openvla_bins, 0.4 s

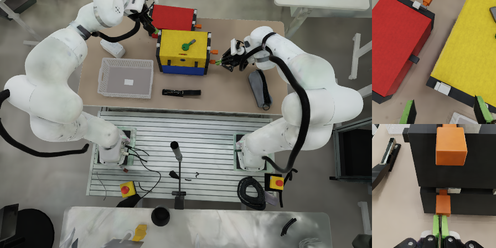R 173 -331 1160, -83 7 56, 6 -98 21, 0. L -154 -471 1039, 49 10 87, 41 85 -34, 71. Camera 1164, 0 -22 -98

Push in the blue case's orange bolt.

119 127 128 128 128 128 0 153 99 134 108 95 85 157
